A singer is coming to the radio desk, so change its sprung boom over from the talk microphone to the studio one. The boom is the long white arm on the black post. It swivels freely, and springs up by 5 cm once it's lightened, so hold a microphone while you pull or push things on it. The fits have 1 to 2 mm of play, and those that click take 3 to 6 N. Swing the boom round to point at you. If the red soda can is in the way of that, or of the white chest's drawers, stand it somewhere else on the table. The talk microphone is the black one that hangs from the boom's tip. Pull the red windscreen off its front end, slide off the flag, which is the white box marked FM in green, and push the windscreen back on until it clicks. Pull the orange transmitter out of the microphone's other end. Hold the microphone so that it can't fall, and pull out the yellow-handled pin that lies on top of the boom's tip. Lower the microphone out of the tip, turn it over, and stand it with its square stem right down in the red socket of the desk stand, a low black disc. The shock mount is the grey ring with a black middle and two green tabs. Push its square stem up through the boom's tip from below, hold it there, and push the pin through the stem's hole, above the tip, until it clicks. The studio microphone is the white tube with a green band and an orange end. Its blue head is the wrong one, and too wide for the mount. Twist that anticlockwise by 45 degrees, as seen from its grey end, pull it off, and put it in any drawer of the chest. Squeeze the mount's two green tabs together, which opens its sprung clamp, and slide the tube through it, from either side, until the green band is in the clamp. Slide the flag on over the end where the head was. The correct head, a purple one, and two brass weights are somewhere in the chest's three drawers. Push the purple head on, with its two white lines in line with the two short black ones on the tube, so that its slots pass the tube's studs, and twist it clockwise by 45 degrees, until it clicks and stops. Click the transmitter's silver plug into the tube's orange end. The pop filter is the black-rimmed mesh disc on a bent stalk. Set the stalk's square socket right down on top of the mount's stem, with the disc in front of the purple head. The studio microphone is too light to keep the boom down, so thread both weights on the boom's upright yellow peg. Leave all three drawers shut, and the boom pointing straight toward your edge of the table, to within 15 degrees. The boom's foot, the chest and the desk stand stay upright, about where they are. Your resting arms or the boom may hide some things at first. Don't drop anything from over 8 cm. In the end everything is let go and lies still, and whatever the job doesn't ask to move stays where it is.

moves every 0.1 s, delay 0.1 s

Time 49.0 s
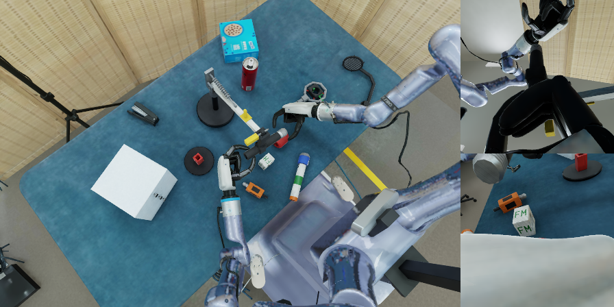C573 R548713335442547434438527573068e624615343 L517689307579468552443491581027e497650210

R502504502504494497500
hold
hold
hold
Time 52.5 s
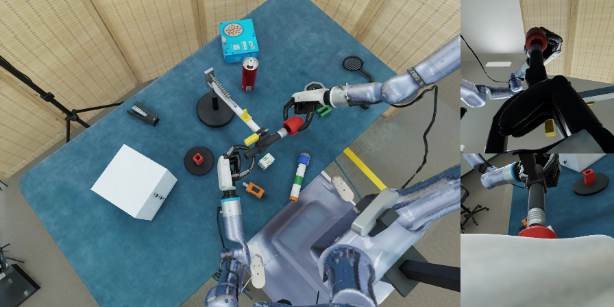C573 R552690331441543432446542573053e623585337 L517689307579468552443491581027e497650210

hold
R498499499500499500490
R497499497500498499490
R495499496
R494499496
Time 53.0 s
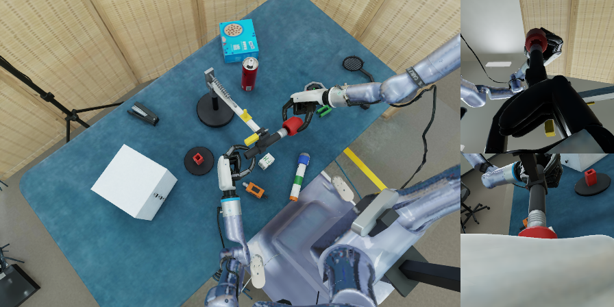C573 R550689330442543431445542572053e622585337 L517689307579468552443491581027e497650210

R494500496
R495500497
R497500498
hold
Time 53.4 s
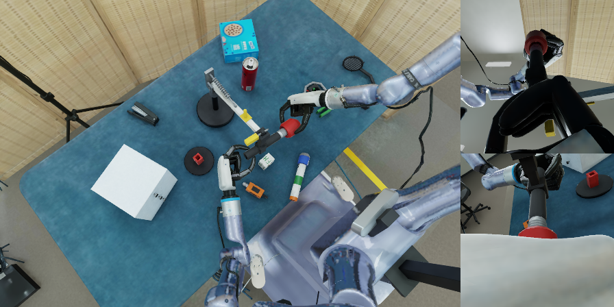C573 R548689329442543431445542572053e619585336 L517689307579468552443491581027e497650210

hold
hold
R498500499
R496499498501499499490
R490499494
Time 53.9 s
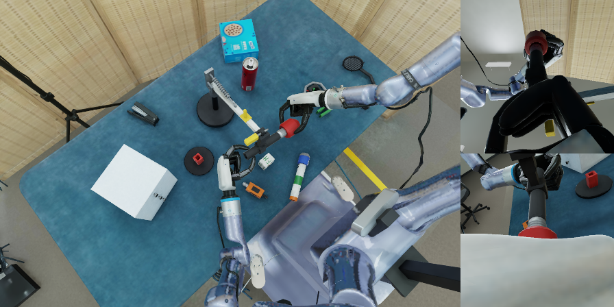C573 R548689329443544431445542572053e618584336 L516689307579468552442491581027e497650209

R486498490
R487498488 L503499500
R490499492 L503499500
R492499494 L502499500
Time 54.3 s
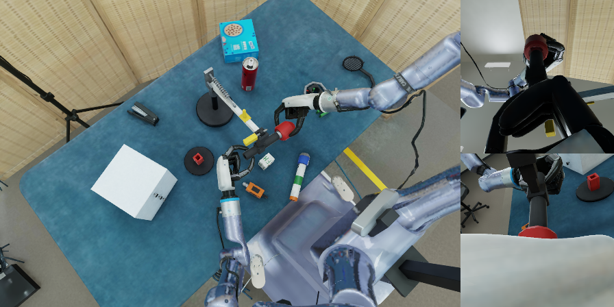C573 R543689326443545431445542572053e613583334 L516689306579468553442491581027e497650209

R494499495 L502498500
R497500497 L502498500
R499500498 L502499500
R499499499 L501498500
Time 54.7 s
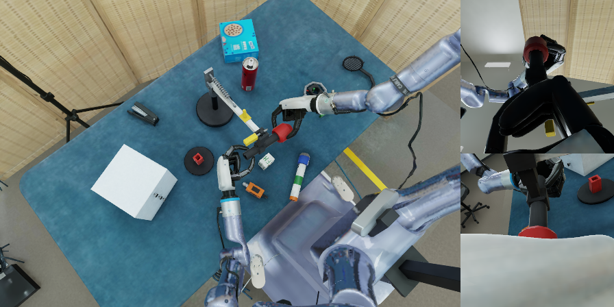C573 R542689325443545431445542572053e611583333 L516689306579468553442491581027e497650209

L501498500
L501498500
L502498500
L502498500
L501499500
L501499500
L502498500
L502498500
L502499500
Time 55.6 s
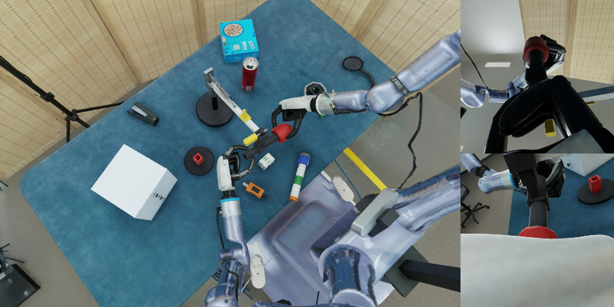C573 R542689325443545431445542572053e611583333 L516689306579468553442492581027e497650209

L502499500
R500500500500500500530 L502499500
R500500500500500500530 L502499500
R500500500500500500523 L502499500
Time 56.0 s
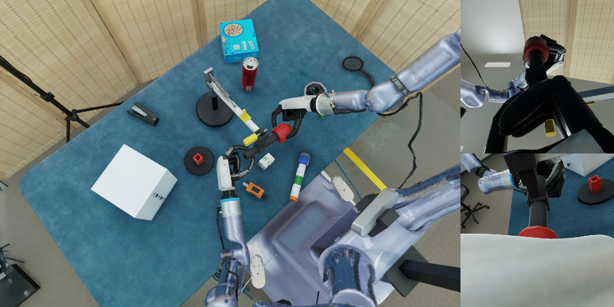C573 R542688324443544430444542572066e611583333 L516689306579468553442492581027e497650209

R502501503500500500506
R505500506
R508498509
R510491513502502500500
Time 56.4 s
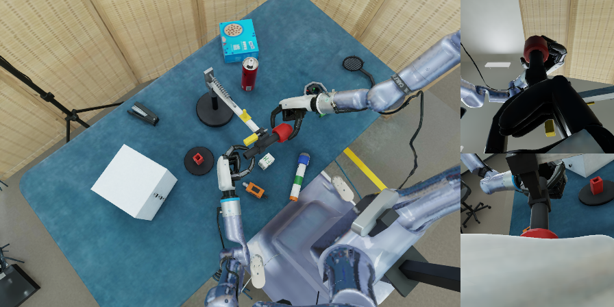C573 R543688326444544430444542571068e612582333 L516689307579468553442492581027e497650209

R511485516503503500500
R495475506508507501487
R480468493512511503487
R472462480516508502481
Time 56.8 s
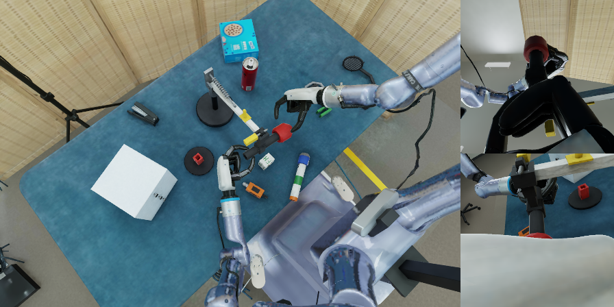C573 R540678327436549440450533580062e610575325 L516689307579468553442492581027e497650209

R472461478518506500486
R465463476519498496490
R461467477520492493494
R466482481514492494500
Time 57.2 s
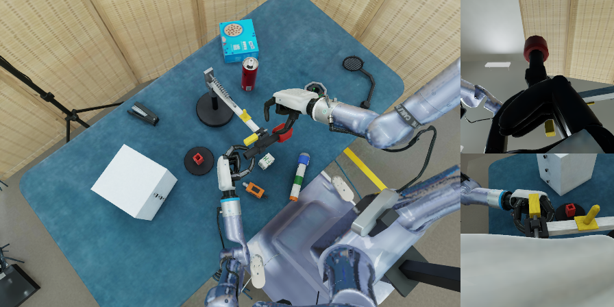C573 R526662318440566455449511585039e596567307 L516689307579468553442492581027e497650209

R477500485508493494500
R490506494503497496500
R498503499
R502502503
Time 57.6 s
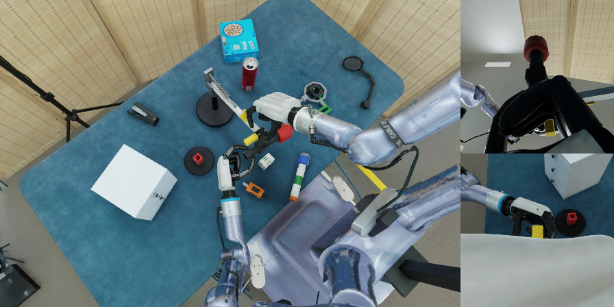C573 R520662313446572456444508582039e591566299 L516689307579468553442492581027e497650209

R502501503
R502501503
R502501503
R502501503
R502501503
R501501502
hold
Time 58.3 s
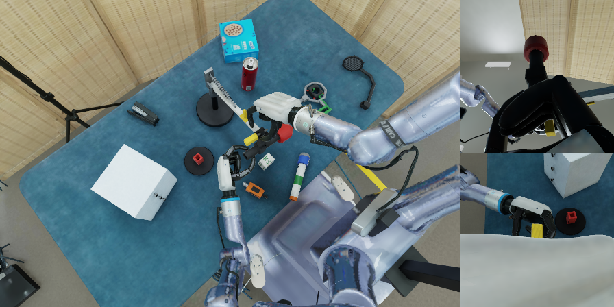C573 R520662314446572456444508583039e591567299 L517689306579468553442491581027e497650209

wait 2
R498504498
R495507496501500500500
R491510492
R488512490501499501500
R491509491
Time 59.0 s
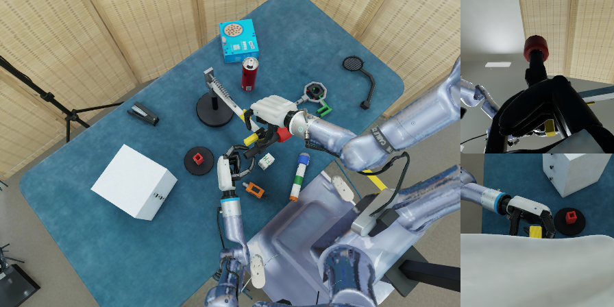C573 R517666312446572457445507583039e587569297 L517689306579468553442491581027e497650209

R494506493
R496502497500500500465
R498501498499500500465
R499500499499500500491
